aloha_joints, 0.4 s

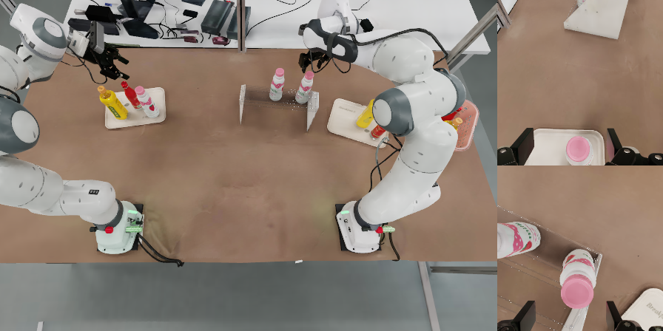R joints 20 23 -3 -94 2 116 -2, 631 -321 240, 0 0 -100, 33 -94 -1, 72. L joints 0 -5 6 -124 -40 116 106, 543 460 320, 12 -59 -80, -98 -19 0, 75. Camera -201 -21 1158, 36 -2 -93, 0 -100 2
[0.006, -0.083, 0.107, -2.168, -0.700, 2.028, 1.845, 0.85, 0.345, 0.393, -0.047, -1.646, 0.027, 2.026, -0.039, 0.83]

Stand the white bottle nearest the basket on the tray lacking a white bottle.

[0.006, -0.083, 0.107, -2.168, -0.700, 2.028, 1.845, 0.86, 0.349, 0.392, -0.053, -1.650, 0.022, 2.030, -0.040, 0.82]
